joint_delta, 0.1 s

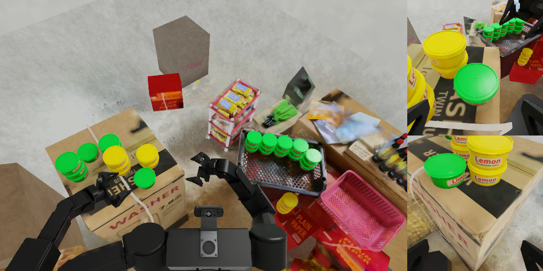R joints -34 10 34 -113 -55 21 72, 359 71 67, 18 88 -45, 98 -19 2, 99. L joints 62 -113 -75 118 81 -40 -5, 266 352 128, 61 -67 -43, -74 -67 -1, 99. Camera -130 30 1124, 54 -2 -84, 0 -100 2

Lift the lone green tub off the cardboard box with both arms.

R463458567584473558465500 L501536435439406456585500
